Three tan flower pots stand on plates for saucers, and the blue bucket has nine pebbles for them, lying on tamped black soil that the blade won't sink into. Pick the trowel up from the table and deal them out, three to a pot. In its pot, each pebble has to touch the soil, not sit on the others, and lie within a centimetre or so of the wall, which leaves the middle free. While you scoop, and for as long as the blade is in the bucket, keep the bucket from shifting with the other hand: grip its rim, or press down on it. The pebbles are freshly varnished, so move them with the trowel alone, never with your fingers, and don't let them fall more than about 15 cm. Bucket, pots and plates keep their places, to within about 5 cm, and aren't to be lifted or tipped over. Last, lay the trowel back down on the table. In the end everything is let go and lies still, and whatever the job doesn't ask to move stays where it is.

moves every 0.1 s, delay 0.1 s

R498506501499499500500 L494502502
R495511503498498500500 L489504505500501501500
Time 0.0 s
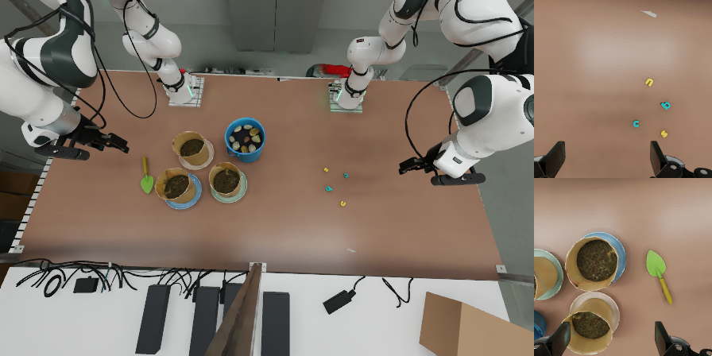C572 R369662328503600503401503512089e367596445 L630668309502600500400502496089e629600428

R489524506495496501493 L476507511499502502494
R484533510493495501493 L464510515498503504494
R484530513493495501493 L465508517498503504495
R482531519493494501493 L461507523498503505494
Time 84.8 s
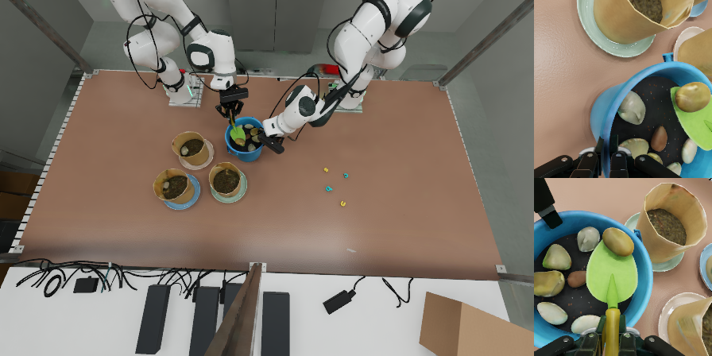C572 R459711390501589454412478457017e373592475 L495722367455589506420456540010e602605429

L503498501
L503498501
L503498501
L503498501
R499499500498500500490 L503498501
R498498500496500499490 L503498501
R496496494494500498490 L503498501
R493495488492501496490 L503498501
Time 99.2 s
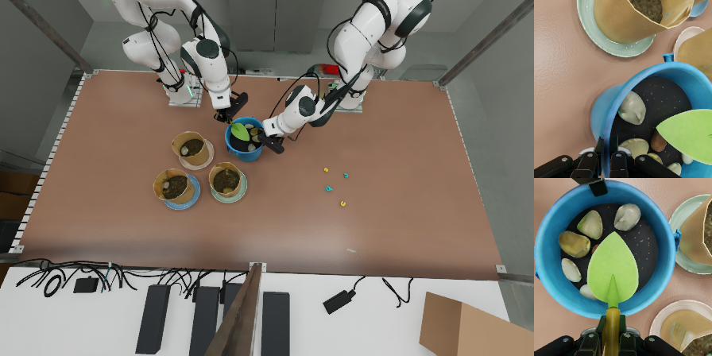C572 R457704388502600496442498419017e376592469 L495722367455589506420456541010e602605429

L503497501
L503497501
L503497501
L503497501
R503500503501504501490 L503497501
R506499506502507502490 L503497501
R512501511503513504490 L503497501
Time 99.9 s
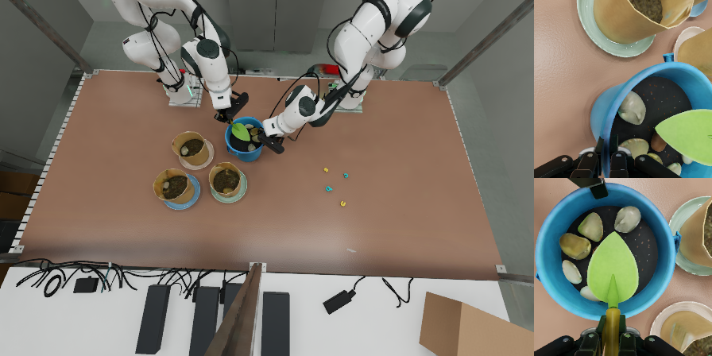C572 R457704388502600497441499419017e377593468 L495722367455589506420456541010e602605429

R517503514504518506490 L503497501
R516512511503515505490 L503497501
R511520504502511504490 L503497501
R503523498501506504490 L503497501
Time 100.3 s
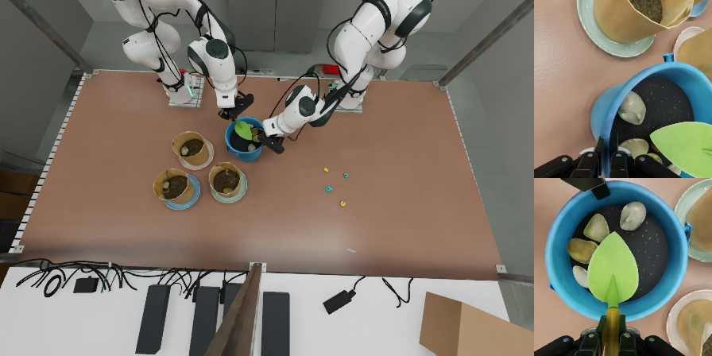C572 R462705392500600501431500427017e379593465 L495722367455589506420456541010e602605429

R499522494500504504490 L503497501
R498514493501503506490 L503497501
R498507492502502507490 L503497501
R497503493504502509490 L503497501
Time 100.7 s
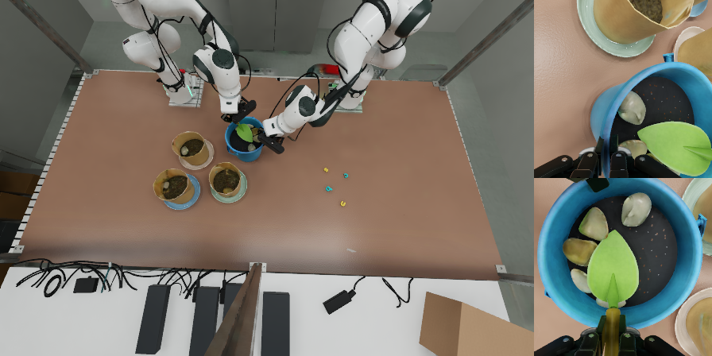C572 R463710392497600505429501429017e382594460 L495722367455589506420456541010e602605429

R496502494505502510490 L503497501
R498503490503502509490 L503497501
R499505487501501507490 L503497501
R498512486495502501490 L503497501
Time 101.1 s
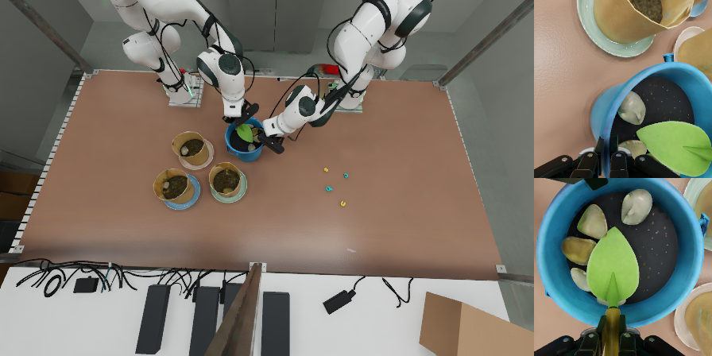C572 R464710392492599510429501430017e384595455 L495722367455589506420456541010e602605429

R496518486490502495490 L503497501
R493521486486502491490 L503497501
R489522489484502490490 L503497501
R484517494485502492490 L503497501
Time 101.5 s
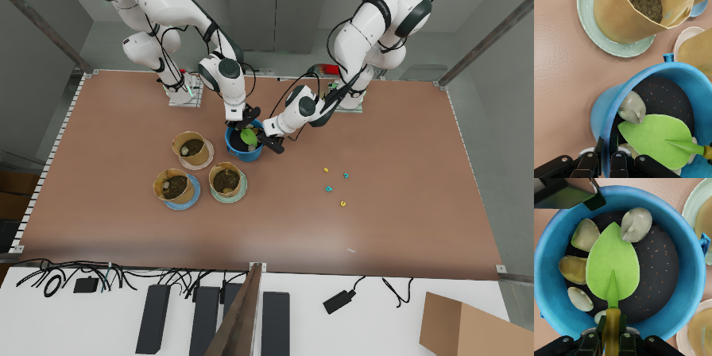C572 R468715387499600504429502430017e385596453 L495722367455589506420456541010e602605429

R482508494488501495490 L503497501
R482501494491501498490 L503497501
R484498492492501499490 L503497501
R487497490493501499490 L503497501
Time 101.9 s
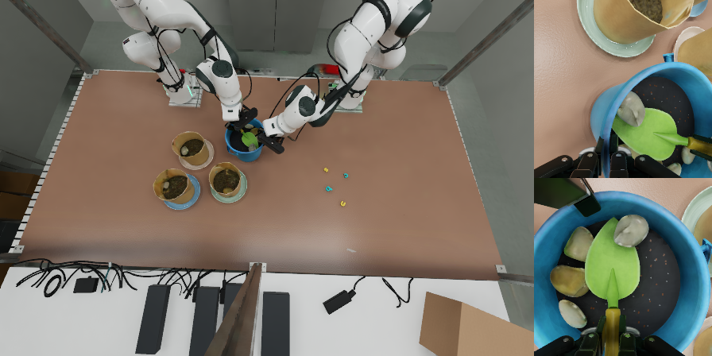C572 R468720386506600497428502430017e384595455 L495722367455589506420456541010e602605429

R488496489493501500490 L503497501
R489495488494501501490 L503497501
R490495489494501501490 L503497501
R490495490494501500490 L503497501
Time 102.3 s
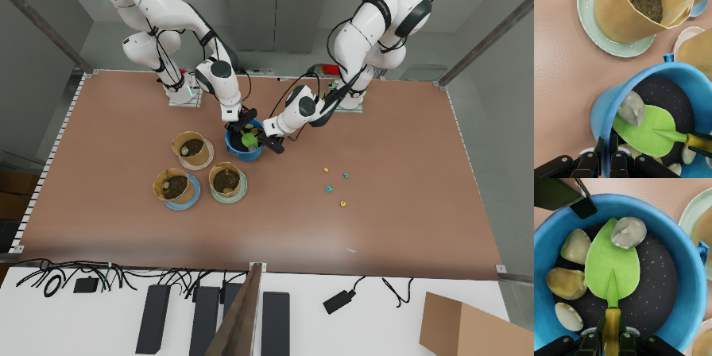C572 R468720385507600496428502430017e384595455 L495722367455589506420456541010e602605429

R490495490495501500490 L503497501
R490495490495501500490 L503497501
R490495490495501500490 L503497501
R490495490495501500490 L503497501
R491495490495501500490 L503497501
R491495491495501500490 L502497501
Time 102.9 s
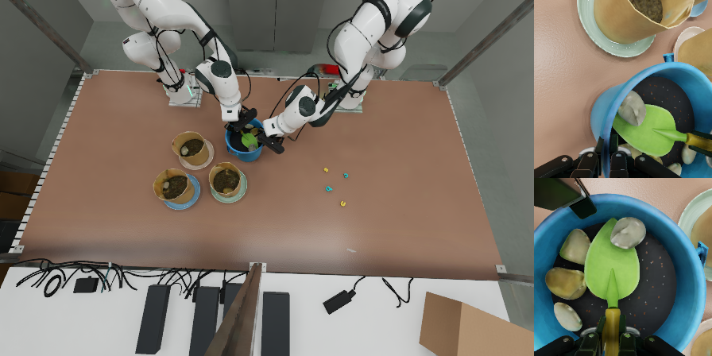C572 R468720385506600495429501430017e384595455 L495722366455589506420456540010e602605429

R490494491494501502490 L502497501
R490494492493500504490 L502497501
R489493494491499508490 L502497501
R489493497489499512490 L502497501
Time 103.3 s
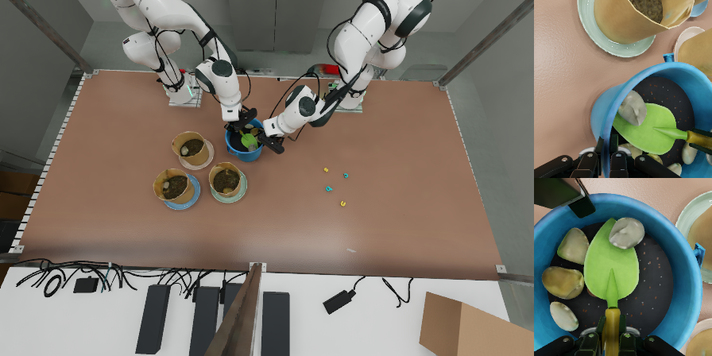C572 R467720384504600493430498428017e384595455 L495722366455589506420457540010e602605429

R490492499489499512490 L502497501
R492492502490499510490 L502497501
R494492504490499504490 L502497501
R494492504490500499490 L502497501
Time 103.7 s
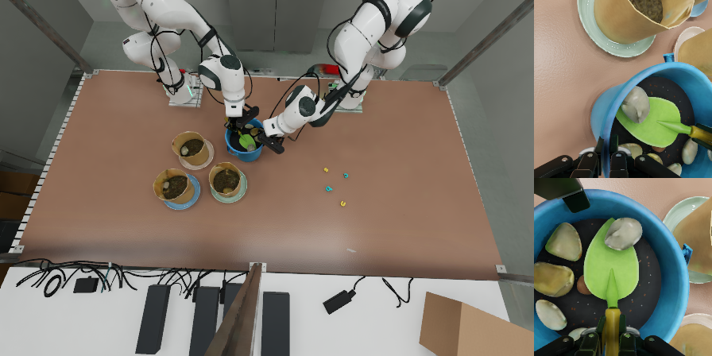C572 R465720383495598483433485428017e384595456 L495722366455589506420457540010e602605429

R493492504490501495490 L502497501
R492492504489501492490 L502497501
R491490503488501490490 L502497501
R490488502487501489490 L502497501
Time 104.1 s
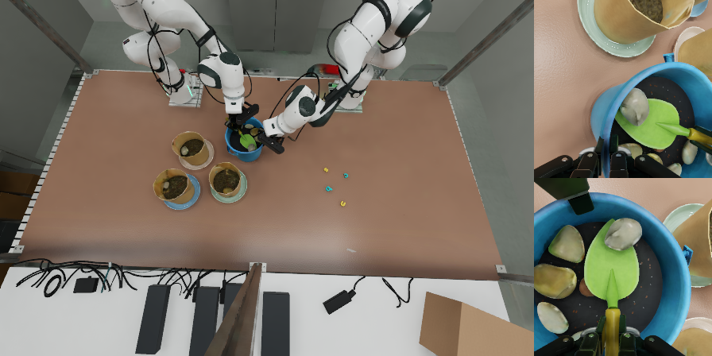C572 R466720384499597477432483429017e383595458 L495722366455589506420457540010e602605429

R488481504488501490490 L502497501
R486475506489502491490 L502497501
R484470508492502494490 L502497501
R482469511493502496490 L502497501
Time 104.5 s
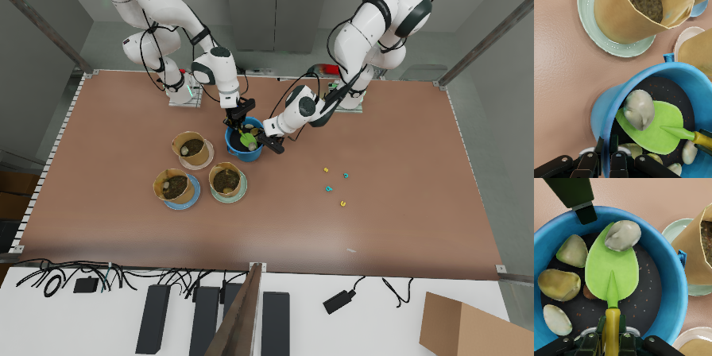C572 R466717384509595469430484430017e380593464 L495722366455589506420457540010e602605429

R484476511496502498490 L502497501
R487484511497501498490 L502497501
R489491510 L502497501
R490496509 L502497501
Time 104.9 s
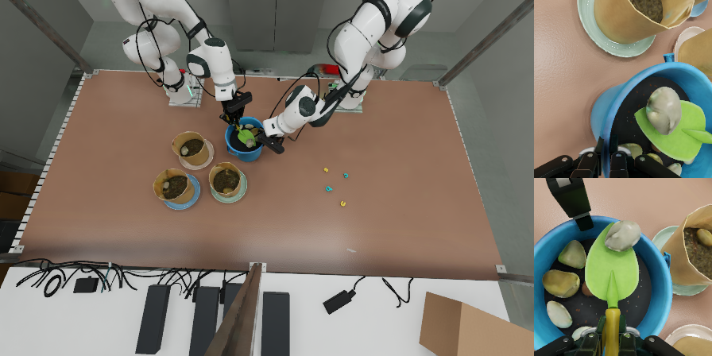C572 R464712385511593465429483431017e377592470 L495722366455589506420457540010e602605429

R491497508 L502497501
R492496507 L502497501
R493495506 L502497501
R494495505 L502497501
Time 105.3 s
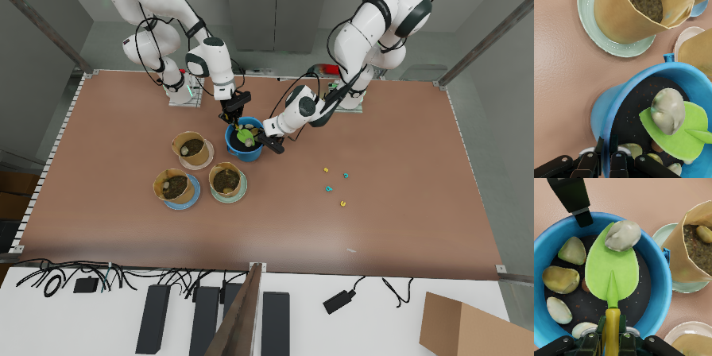C572 R463712386511593465429483432017e376592472 L495722366455589506420457540010e602605429

R496496503 L502497501
R498498501 L502497501
L502497501
R502502499 L502497501
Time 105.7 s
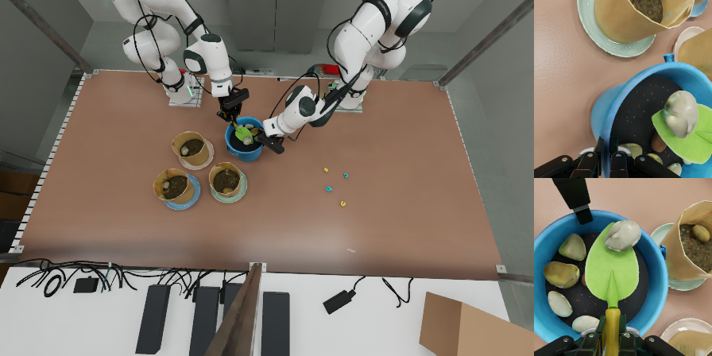C572 R461710387511593464429482432017e374592475 L495722366455589506420457540010e602605429

R502502498 L502497501
R503502499 L502497501
R503502499 L502497501
R503502499 L502497501
R503502499 L502497501
R503502499 L502497501
R503502499 L502497501
R503502499 L502497501
R503502499 L502497501
R503502499 L502497501
R503502499 L502497501
R502500498 L502497501
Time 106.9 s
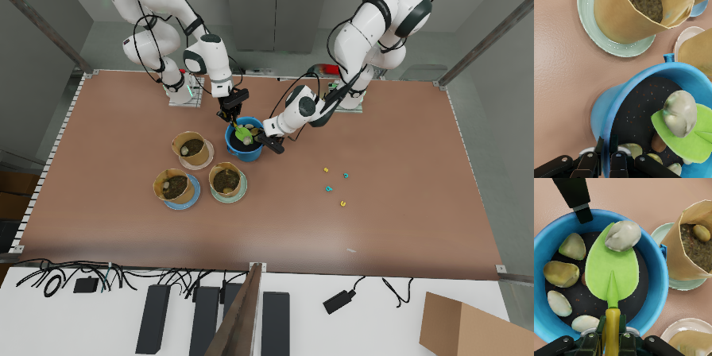C572 R461711387511593464429482432017e374592474 L495722366455589506420457540010e602605429

R502500498 L502497501
R501499498 L502497501
L502497501
L502497501
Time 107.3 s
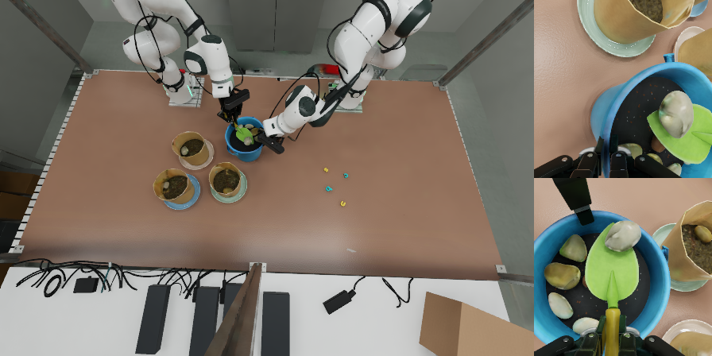C572 R462711387512593465429483432017e374592473 L495722366455589506420457540010e602605429

L502497501
L502497501
R497499499 L502497501
R496498499498500499490 L502497501
R486497494497501498490 L502497501
R477495489496501497490 L502497501
R464496483496501498490 L502497501
R454495480496501499490 L502497501
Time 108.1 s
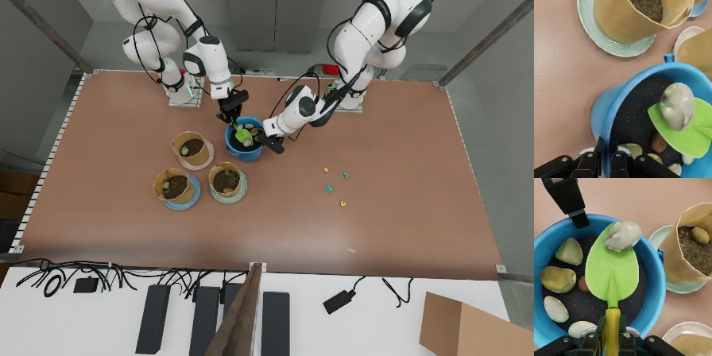C572 R461711384513592464428484432017e374592473 L495722367455589506420457540010e602605429

R451494482496501499490 L502497501
R449492483496501499490 L502497501
R450492485496501499490 L502497501
R449492486497501500490 L502497501
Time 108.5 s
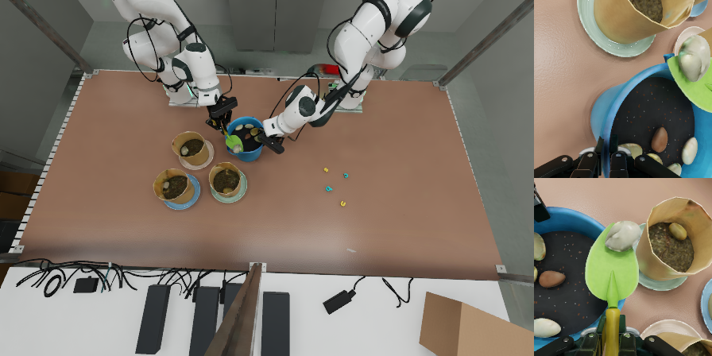C572 R449711376513592462428483433017e372592473 L495722367455589506420457540010e602605429

R461493493 L502497501
R462494493 L502497501
R461494492 L502497501
R456494488 L502497501
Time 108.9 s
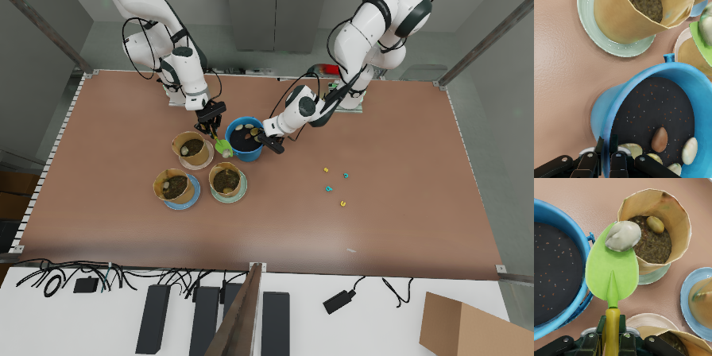C572 R437711370511592462427481434017e369592475 L495722367455589506420457540010e602605429

R463494492 L502497501
R463494492497501499490 L502497501
R462494492 L502497501
R458494490 L502497501
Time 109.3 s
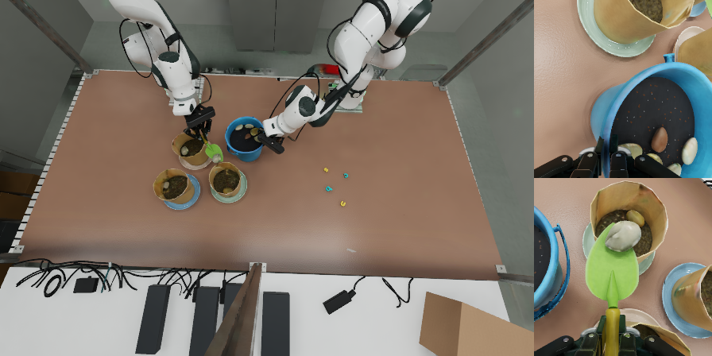C572 R427710364511591461427481435017e367592474 L495722367455589506420456541010e602605429

R465494494 L502497501
R465494493498501499490 L502497501
R465494493 L502497501
R461495490 L502497501
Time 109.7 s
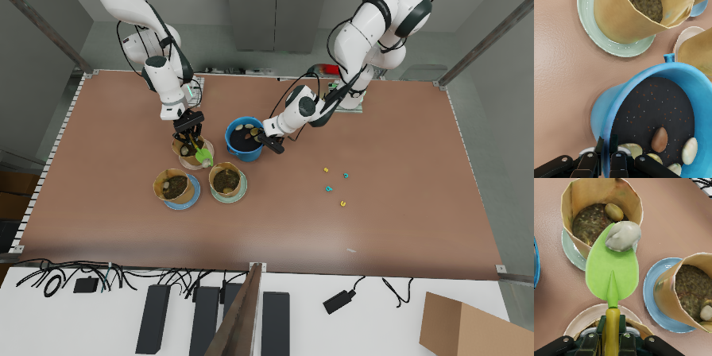C572 R416710358510591460426480435017e365592473 L495722367455589506420456541010e602605429

R469495494 L502497501
R468495492498501499490 L502497501
R468495490 L502497501
R464496486 L502497501
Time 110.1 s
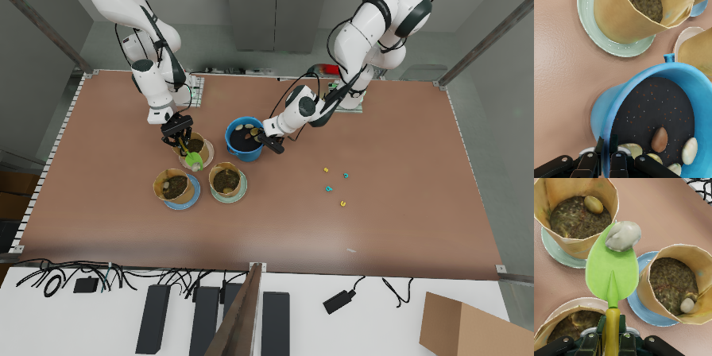C572 R405710353509591460426479436017e363592473 L495722367455589506420456541010e602605429

R471496489 L502497501
R471496486499500500490 L502497501
R471497483 L502497501
R467498479499501500490 L502497501
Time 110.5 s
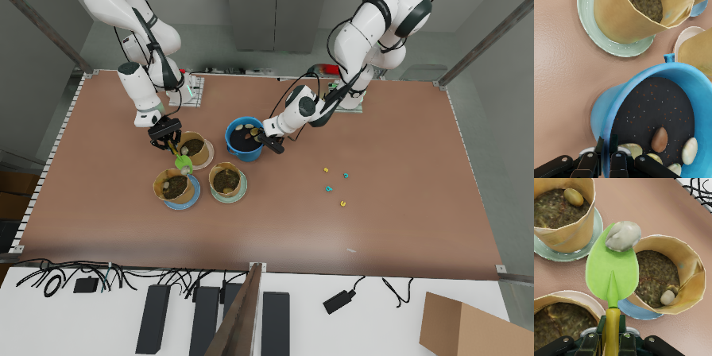C572 R394709349509591459426479437017e361592472 L495722367455589506420456541010e602605429

R475500483 L502497501
R474505482 L502497501
R473508480 L502497501
R473510480 L502497501
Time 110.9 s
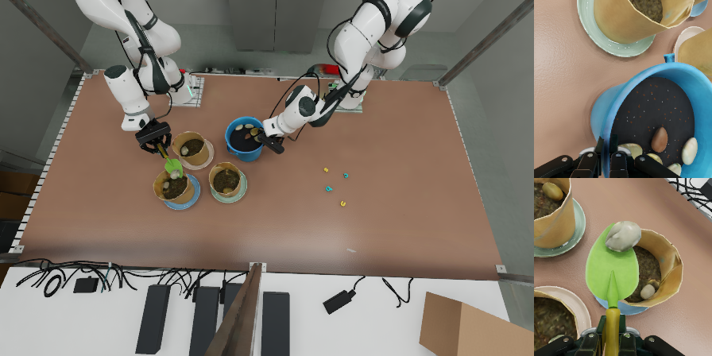C572 R384709344508591459425478438017e361592470 L495722367455589506420456541010e602605429

R472515477501500501490 L502497501
R474520475502501502490 L502497501
R484522474506501504490 L502497501
R493523473509501506490 L502497501
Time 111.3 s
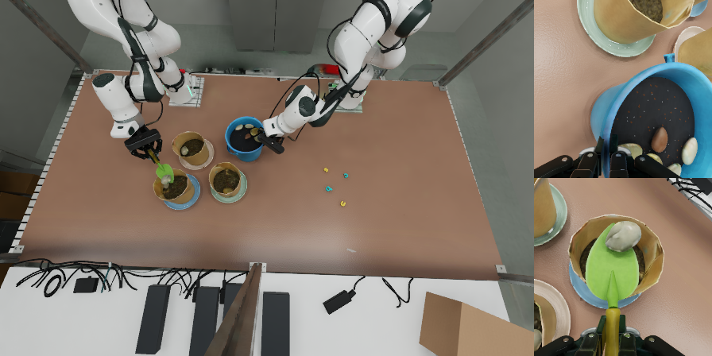C572 R373713339507591460425478438017e362593463 L495722367455589506420456541010e602605429

R506520473516501508490 L502497501
R515517474520502509490 L502497501
R520513474523504509490 L502497501
R521510475524506508490 L502497501
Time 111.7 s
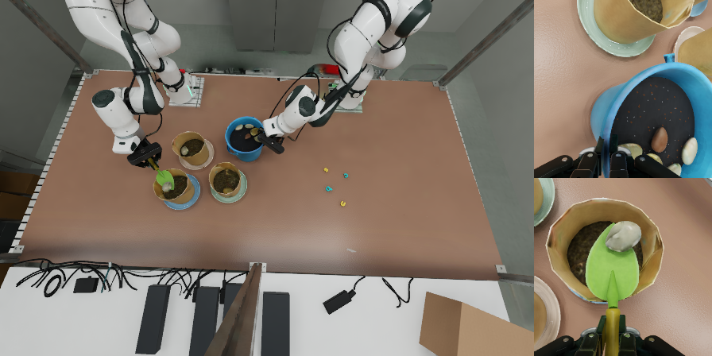C572 R372718334500597475426483435017e368595451 L495722367455589506420456541010e602605429

R519510478524508507490 L502497501
R516510479524509505490 L502497501
R514509481522510504490 L502497501
R512508482521511503490 L502497501
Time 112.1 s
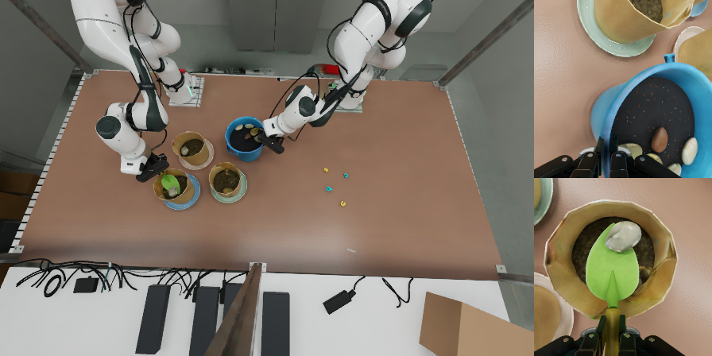C572 R378720329494600500424495436017e376601437 L495722367455589506420456541010e602605429

R510507485519513500490 L502497501
R509505488518514497490 L502497501
R506503492517517493490 L502497501
R505501495516519490490 L502497501
